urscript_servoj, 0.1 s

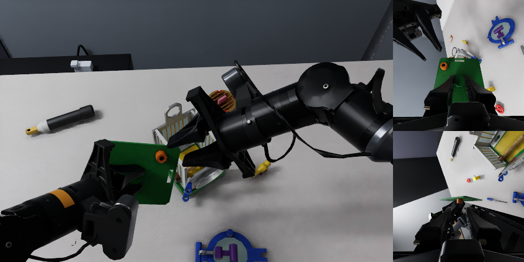R joints 32 91 -75 58 59 23, 274 17 283, 8 83 -56, -32 -51 -80, 34. L joints -40 62 -41 -29 23 113, 253 99 234, 60 -59 -54, -52 24 -82, 24. Camera -8 16 719, 59 -4 -81, -6 -100 0
servoj([0.5629, 1.5846, -1.3141, 1.0088, 1.0276, 0.4053]) # right
rq_move(167) # right
servoj([-0.7066, 1.0856, -0.7216, -0.5101, 0.4020, 1.9688]) # left
rq_move(195) # left

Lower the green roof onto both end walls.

servoj([0.5754, 1.5894, -1.3055, 1.0141, 1.0072, 0.3980]) # right
rq_move(168) # right
rq_move(255) # left
